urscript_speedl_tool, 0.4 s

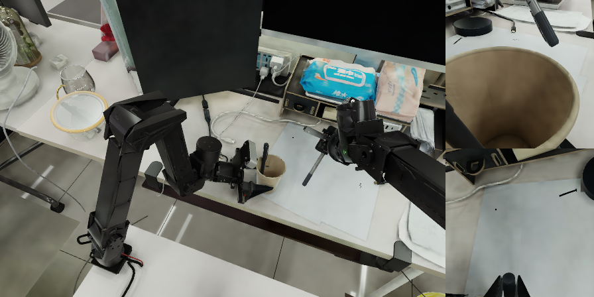R 253 561 456, 6 74 68, 88 28 -38, 8. L 117 683 443, 98 21 0, 1 -1 -100, 64. Camera 726, 0 78 62, 100 0 0

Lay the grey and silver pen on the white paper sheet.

speedl(in_tool([-0.034, 0.041, 0.093, -0.24, -0.66, -0.08]), a=5) # right
rq_move(255) # right
speedl(in_tool([0.000, 0.000, 0.000, 0.00, 0.00, 0.00]), a=5) # left
rq_move(75) # left
